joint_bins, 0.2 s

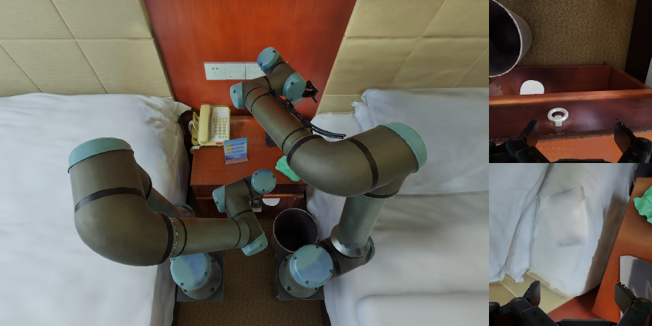R joints -68 -105 -93 -83 56 10, 610 -238 231, 6 -57 -82, -25 79 -56, 87. L joints 23 -98 148 -143 -71 -65, 319 -11 42, 31 10 -95, 1 99 11, 88. Camera -129 26 1039, 51 -1 -86, -1 -100 0

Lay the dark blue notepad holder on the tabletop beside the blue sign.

done
